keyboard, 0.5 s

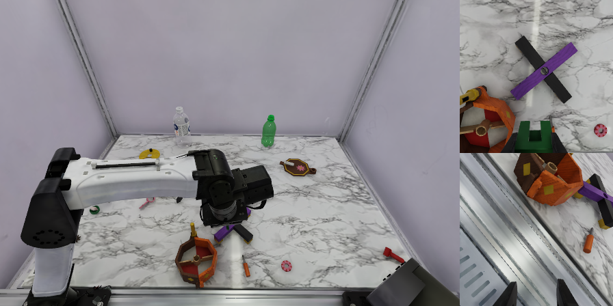R 19 619 123, -34 53 78, 64 -48 60, 30. L -4 504 340, 5 93 37, 99 -10 11, 30. Camera 659, 1 64 77, 100 -1 0

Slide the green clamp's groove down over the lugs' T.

R> s1 L> a20 f24 s53 k3 q1 j1 x11
